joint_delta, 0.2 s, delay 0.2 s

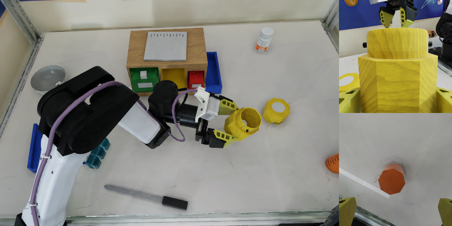R joints -48 66 54 -72 -20 -76, 167 -409 134, 30 17 -94, 48 -88 0, 80. L joints -42 131 58 77 64 3, 244 -125 109, -28 -96 1, -96 28 -9, 64. Camera -41 14 619, 54 4 -84, -1 -100 -5

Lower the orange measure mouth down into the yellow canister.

R500497500494500500499 L500500500500500500460
